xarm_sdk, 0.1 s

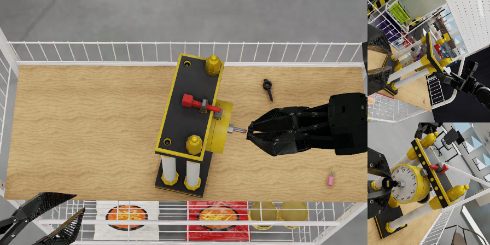R 546 -82 169, 1 94 -35, 85 -19 -49, 20. L 423 194 186, 62 -76 -20, -75 -50 -43, 21. Camera 238 30 1025, 35 0 -94, 1 -100 0
right.set_servo_cartesian([545.7, -81.5, 169.3, -126.1, -53.1, 29.8])
right.set_gripper_position(183)
left.set_servo_cartesian([422.6, 193.7, 186.4, -114.5, -61.7, -118.7])
left.set_gripper_position(185)

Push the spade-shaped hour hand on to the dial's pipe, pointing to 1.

right.set_servo_cartesian([546.2, -78.0, 167.5, -123.7, -53.6, 27.3])
right.set_gripper_position(0)
left.set_servo_cartesian([422.4, 193.9, 186.2, -114.5, -61.7, -118.7])
left.set_gripper_position(188)
